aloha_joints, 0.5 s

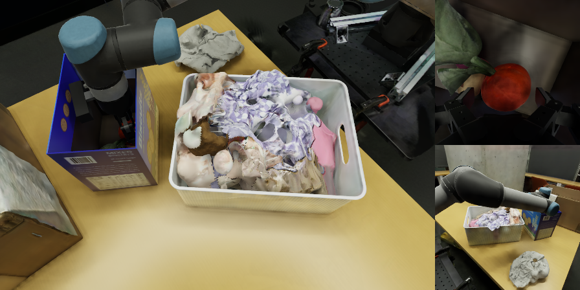R joints -208 -28 46 -108 -89 -10, 813 -283 66, 1 1 -100, -32 -95 -1, 85. Camera 893 143 686, -30 -34 -89, -74 67 -1
[-3.637, -0.494, 0.804, -1.885, -1.554, -0.168, 1.00]

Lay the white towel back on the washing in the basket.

[-3.634, -0.692, 0.747, -1.755, -1.565, -0.216, 1.00]
